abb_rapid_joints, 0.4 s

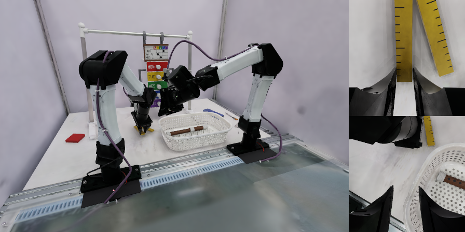R joints 84 85 62 -19 44 43, 144 68 181, 75 45 -48, 43 -89 -17, 35. L joints -37 93 49 -21 -25 -44, 292 152 25, 55 12 -83, 23 -97 1, 22. Camera -499 243 456, 86 -30 -40, -33 -94 0
T_ROB_R: MoveAbsJ [83.7,84.9,62.1,-19.1,43.9,43.2], vmax, fine, tool0;
T_ROB_R: g_MoveTo 35.1;
T_ROB_L: MoveAbsJ [-36.7,93.1,48.8,-21.4,-25.3,-44.3], vmax, fine, tool0;
T_ROB_L: g_MoveTo 21.6;

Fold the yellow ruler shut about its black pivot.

T_ROB_R: g_MoveTo 36.4;
T_ROB_L: MoveAbsJ [-36.8,94.4,48.6,-20.6,-26.7,-45.6], vmax, fine, tool0;
T_ROB_L: g_MoveTo 0.0;
